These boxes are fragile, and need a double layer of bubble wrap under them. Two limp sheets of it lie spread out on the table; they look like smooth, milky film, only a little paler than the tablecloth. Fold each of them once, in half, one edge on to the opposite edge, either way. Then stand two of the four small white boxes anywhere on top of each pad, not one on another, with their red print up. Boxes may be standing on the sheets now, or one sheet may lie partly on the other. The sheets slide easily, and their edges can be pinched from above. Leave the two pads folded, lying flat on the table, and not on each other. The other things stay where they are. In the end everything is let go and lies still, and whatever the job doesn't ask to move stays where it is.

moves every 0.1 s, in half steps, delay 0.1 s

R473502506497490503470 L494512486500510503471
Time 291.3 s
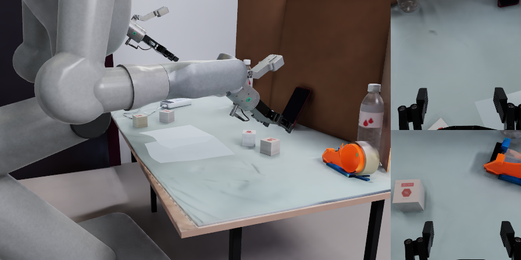C517 R556572500562560551563500422070e451530419 L480540620577559522530497405070e380531552

R450506511496480504470 L487524475497520506471
R412510517492466506480 L476548457498536511480
R385514523489454509495 L469560445499548516495
R374516524486450509500 L461570441501550520500
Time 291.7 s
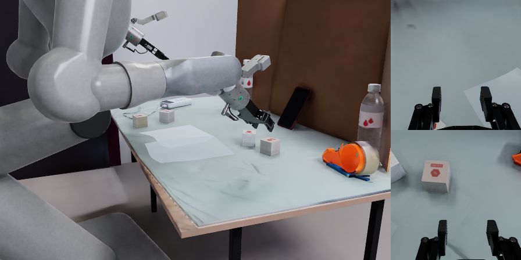C517 R543573504550564559576500435042e451527412 L478546613578563506510497401041e374528556

R374516521486450506500 L460570440502552518500
R371516524486450506500 L461570436504554517500
R371516524485450505500 L461570438505554518500e457444566
R372514525486448504500 L463570437507552517500e464440573
